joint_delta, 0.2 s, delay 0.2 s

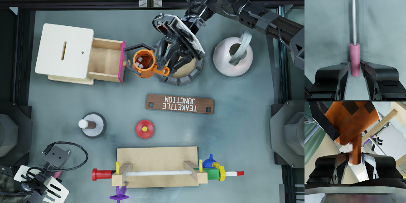R joints -48 30 2 81 98 10, 155 -35 221, -81 58 -5, -36 -57 -74, 21. L joints -37 -6 55 -1 40 -99, -140 299 15, -1 1 -100, -48 -88 0, 15. Camera 2 -8 858, 12 0 -99, -1 -100 0

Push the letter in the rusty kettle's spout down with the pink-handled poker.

R500500500500500500479 L570354426500671465485
